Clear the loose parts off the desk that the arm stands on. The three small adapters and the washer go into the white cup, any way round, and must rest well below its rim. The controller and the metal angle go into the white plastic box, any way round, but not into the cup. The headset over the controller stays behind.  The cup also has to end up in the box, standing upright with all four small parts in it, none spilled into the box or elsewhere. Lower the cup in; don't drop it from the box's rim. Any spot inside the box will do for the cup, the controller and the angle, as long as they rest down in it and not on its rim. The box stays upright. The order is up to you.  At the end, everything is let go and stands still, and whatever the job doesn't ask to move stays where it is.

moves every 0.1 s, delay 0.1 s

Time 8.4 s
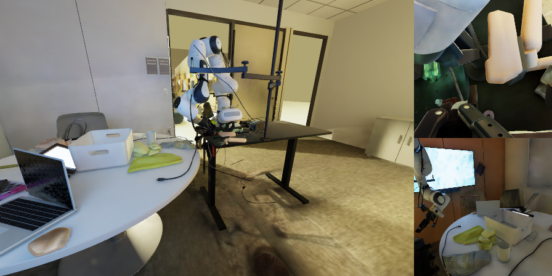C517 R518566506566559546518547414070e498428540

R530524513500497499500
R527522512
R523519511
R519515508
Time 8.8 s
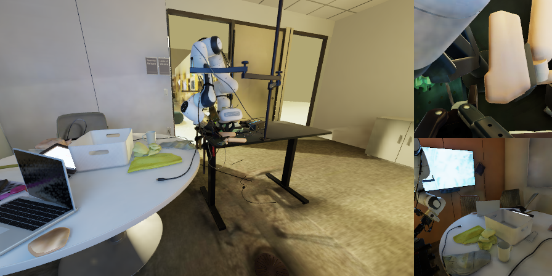C517 R525573510565559548520548414070e498429538

R515512506
R510508503
R507505500
R505503498
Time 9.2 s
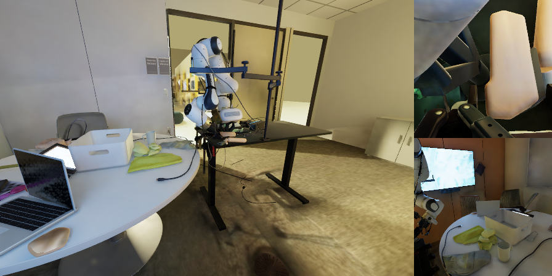C517 R528576512565559548520548414070e498430537

R504502497
R504501497
R503501497
R502501498
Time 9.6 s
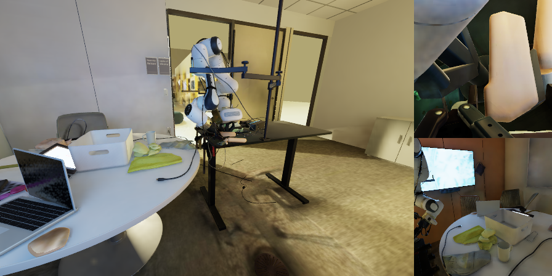C517 R529576512565559548520547414070e498430537

R501501498
hold
hold
R499500498
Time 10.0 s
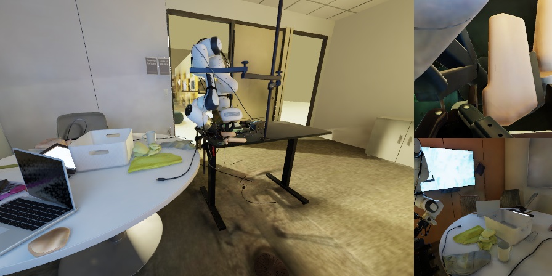C517 R530576512565559548521547414070e498431536

R498500498
hold
hold
hold
hold
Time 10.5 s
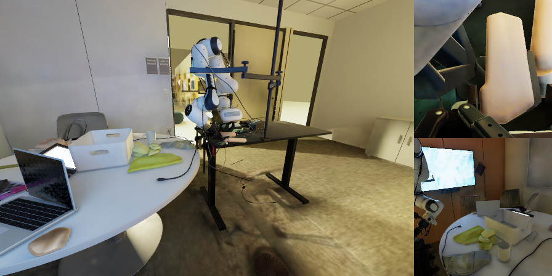C517 R529576511565559548521547414070e498431536

hold
R500499501501500500460
R500499501501500500460
R500499501501500500460
R500499501501500500460
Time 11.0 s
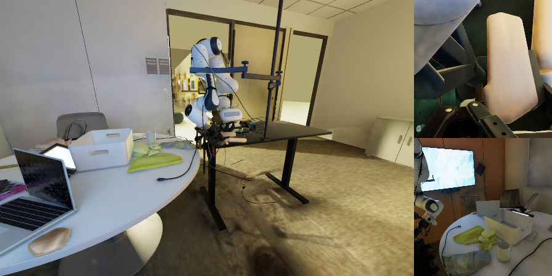C517 R529576511565559548521547414057e497431536

R500499501501500500460
R500499501501500500460
hold
hold
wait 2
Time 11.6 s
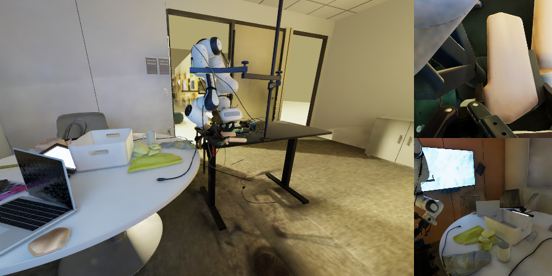C517 R529576512565559548521547414057e497431536

hold
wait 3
R499494499
R499487498
R493478492
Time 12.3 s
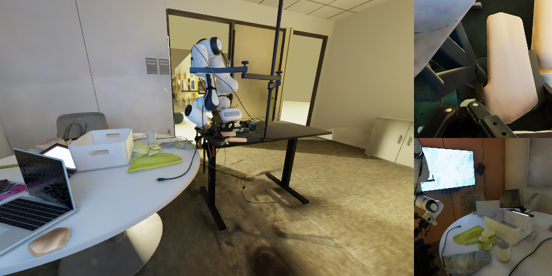C517 R529576511566558548521548415057e498431536

R487470487
R471469480
R457471475
R439475474492496502490
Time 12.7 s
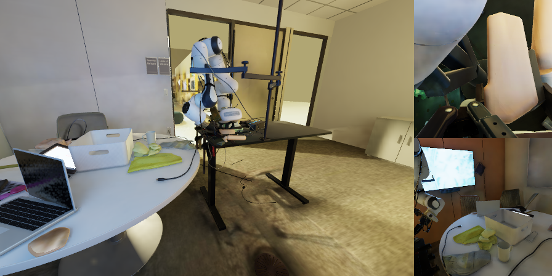C517 R524569506566558548521548415057e498430538

R427479475486493503490
R422479481477487504490
R422477487471482505490
R427474492468478506490
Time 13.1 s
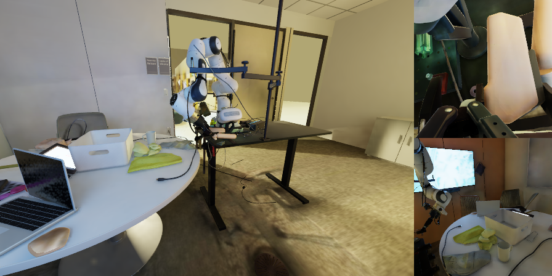C517 R502564499560568543527534410057e498427541

R431474494467475508490
R434474496467473510490
R437476498468471511490
R439477501469470511490
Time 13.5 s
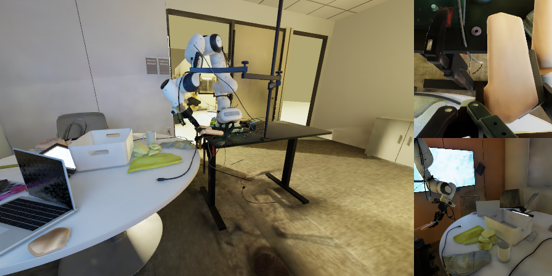C517 R481557494546583531546508411057e501422549

R440477503471469512490
R438477503473467512490
R437477503475466513490
R434476501477464513490
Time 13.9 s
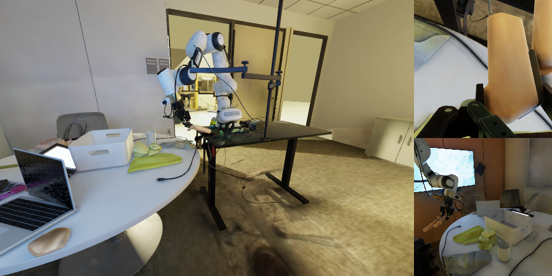C517 R462550493530594517570491429057e504417555

R432476500478463512490
R429476497481462512490
R424475494483461511490
R420477489486460511490
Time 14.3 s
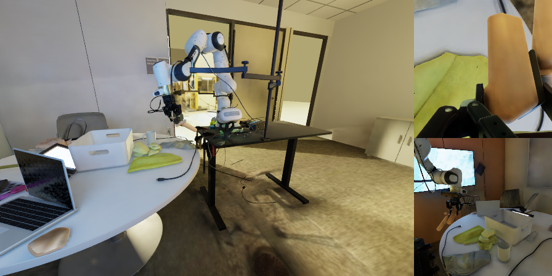C517 R442544492516598506591487459057e505416559

R416480486487459511490
R413486482490458511490
R410492480491458511490
R409498478493458512490
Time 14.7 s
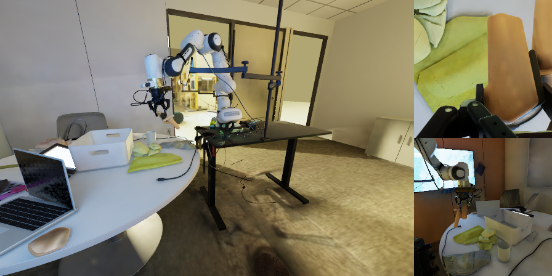C517 R420536490506600499600494498057e499419559

R408501476494459513490
R409504475496459515490
R409505475497459516490
R410507475499460518490
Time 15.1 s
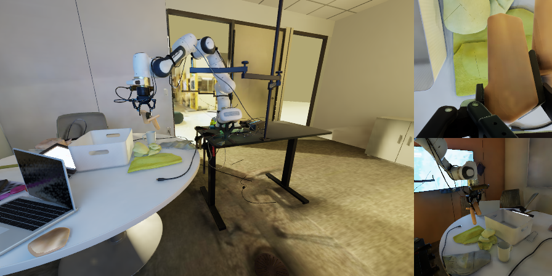C517 R399536486496600497595505532057e489426557

R410508475500460519490
R411510475502461520490
R412511475503462521490
R413512476506464522490
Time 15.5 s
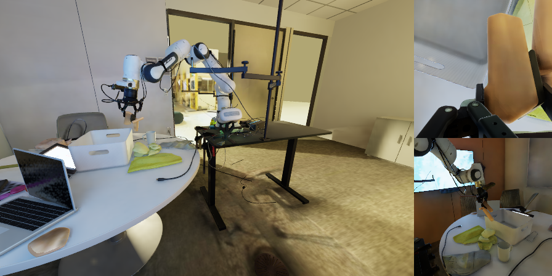C517 R373538480479598494571520568057e477438553

R415513476507465523490
R423513477508468522490
R431512477509472521490
R443509480508477518490
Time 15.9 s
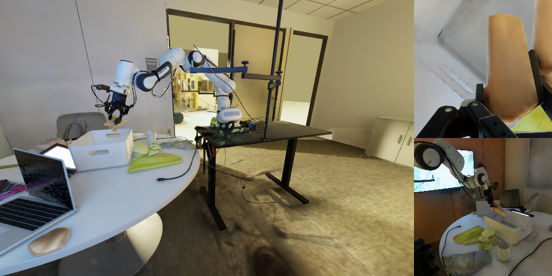C517 R353542477463593494543523587057e470451549

R452506482506481516490
R466502485504487511490
R477499489501491508490
R484497491500494506490
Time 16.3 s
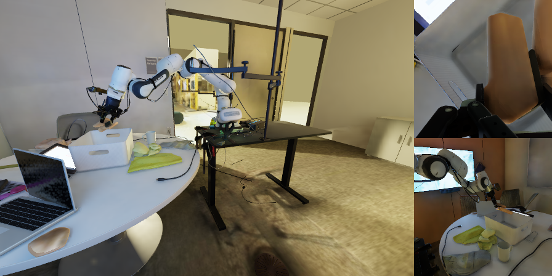C517 R344545474455589494529521593057e466460546

R488495493500495505490
R490495495499496504490
R491496495499496504490
R493498496499497503490
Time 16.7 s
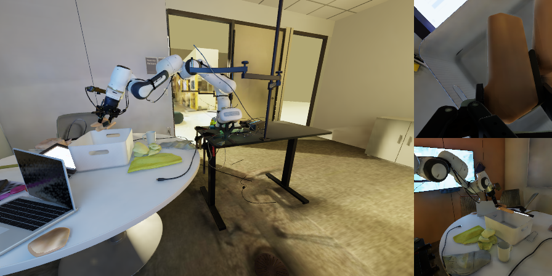C517 R342544473453588493527522594057e466462546

R496500498
R498501499
hold
hold
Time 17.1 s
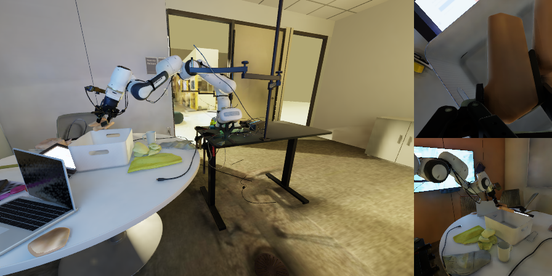C517 R341544472451587492524523594057e466463545

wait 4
R501510501
R501520501
R500535501
R500547501
R500554500
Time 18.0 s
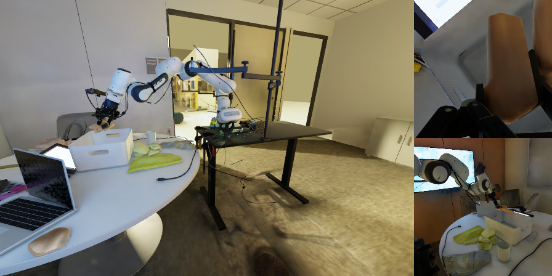C517 R341551473452587492524522595057e465466545

R499557499
R498556498
R497554497
R496552497
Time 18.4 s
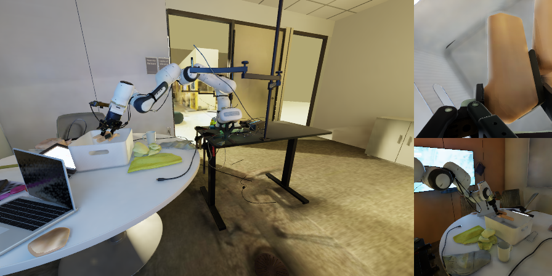C517 R342569474453588491523522595057e463475544

R496551496499503502490
R495547496499503502490
R495544496499502502490
R494537496499502502490
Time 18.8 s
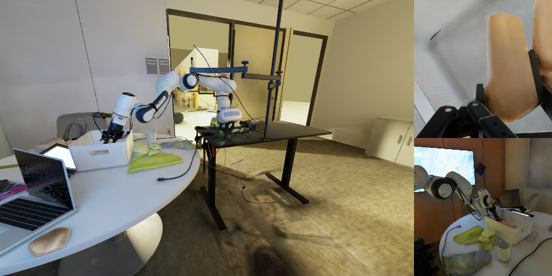C517 R342584474453588492523521595057e462487543

R494531497499502502490
R494523497499502502490
R495518497
R496511497
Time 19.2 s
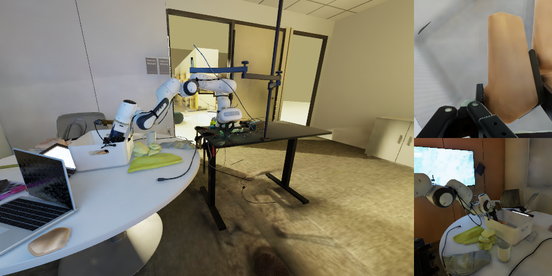C517 R341591474452587492524522595057e463496542

R498509499
R499507500
R500506501
R501505501
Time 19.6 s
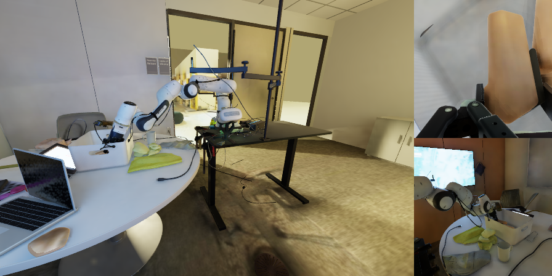C517 R340592473451586491524523594057e463500542

R502505501
R503505501
R503504501
R503504501
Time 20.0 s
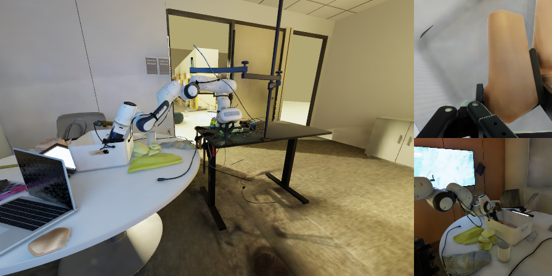C517 R340593473450586491523523594057e464501541

R503504501
R502503501
R502503501
R501502501
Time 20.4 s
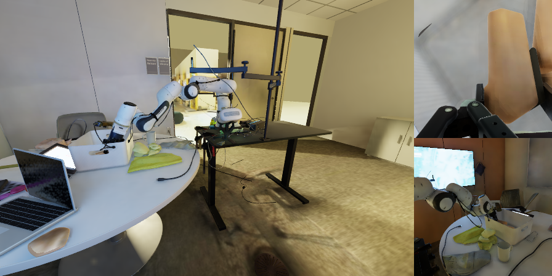C517 R341593473451587492524523594057e464501541

hold
hold
hold
hold
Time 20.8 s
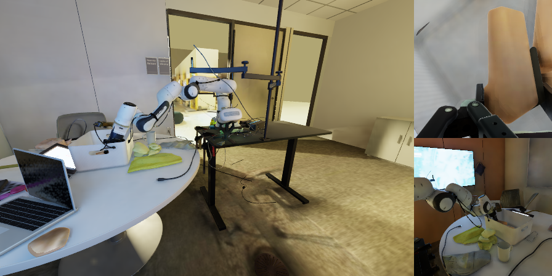C517 R341594473451587492525523594057e464501541

hold
R500499500500500500522
R500499500500500500522
R500499500500500500522
R499498499500500500515
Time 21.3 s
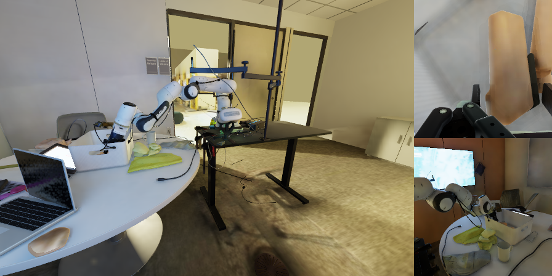C517 R341594473452587492525522594073e464501541

R499497499500499501506
R499497499
R499497499
R499497499
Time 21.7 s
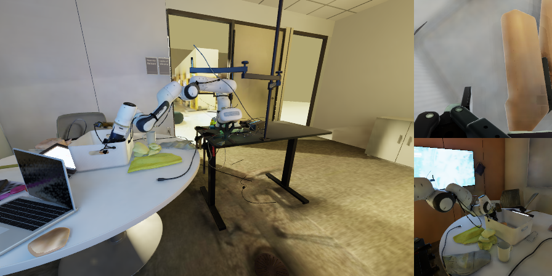C517 R341594473452587492525522594079e464501541

R499497499
R499497499
R499498499
hold
R503490501
R506482502
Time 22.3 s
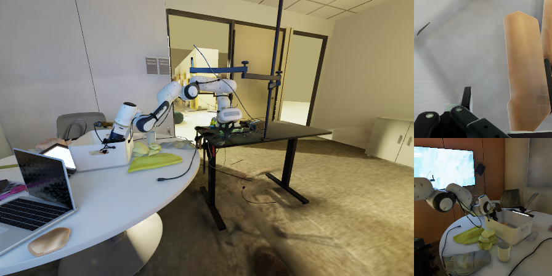C517 R340593473451587491524523594079e464499541

R512462503500501499500
R517446505500503497500
R521427505498507494500
R524415506496510491500
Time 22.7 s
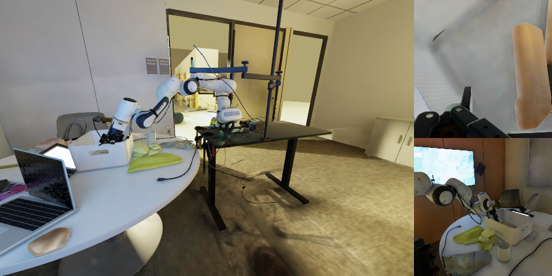C517 R340584471449586490523525594079e463491541

R531420504493518485500
R539430500489525479500
R548452498488529475500
R553471497487532474500
